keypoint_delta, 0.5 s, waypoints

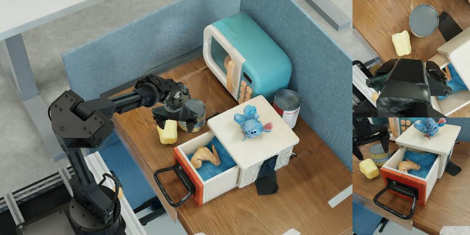R -2 1072 792, 0 99 15, 99 1 -11, 50. Camera 1175, 0 80 60, 100 0 0

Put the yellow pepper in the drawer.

R462529527518509487526489524
